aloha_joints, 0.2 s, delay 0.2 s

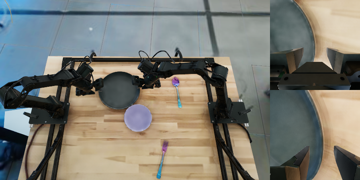R joints -25 118 79 -24 -14 61, 157 -9 43, -6 48 -87, 9 -87 -49, 33. L joints 50 71 27 -22 17 -57, 128 247 46, 4 -47 -88, -11 87 -48, 51. Camera -295 26 1030, 40 0 -91, 0 -100 0
[0.867, 1.247, 0.473, -0.392, 0.290, -0.991, 0.64, -0.431, 2.064, 1.376, -0.421, -0.253, 1.059, 0.41]

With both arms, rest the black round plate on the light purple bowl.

[0.846, 1.310, 0.452, -0.295, 0.280, -1.008, 0.41, -0.422, 2.108, 1.393, -0.393, -0.246, 1.065, 0.43]
